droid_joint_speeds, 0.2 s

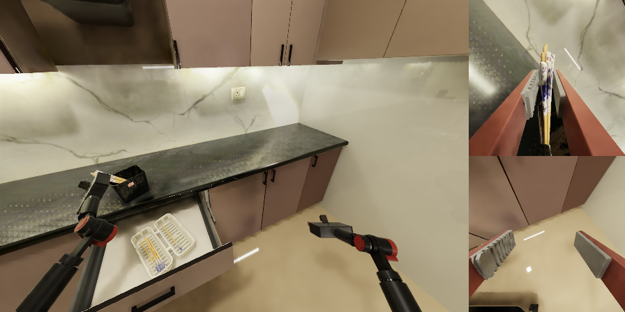R joints 112 -77 -86 -76 17 53 -9, 605 -404 -131, 73 0 -69, 0 -100 1, 70. L joints -95 -71 99 -107 48 52 -111, 628 630 150, 83 55 -8, 42 -52 74, 16. Torso joints 497. Base. Camera 100 1 580, 86 3 -51, 2 -100 -2

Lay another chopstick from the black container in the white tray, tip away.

[0.00, 0.00, 0.00, 0.00, 0.00, 0.00, 0.00, 0.00, -0.02, 0.01, -0.01, 0.03, -0.01, -0.01, 0.00, 0.79, 0.000, 0.000, 0.000, 0.00]
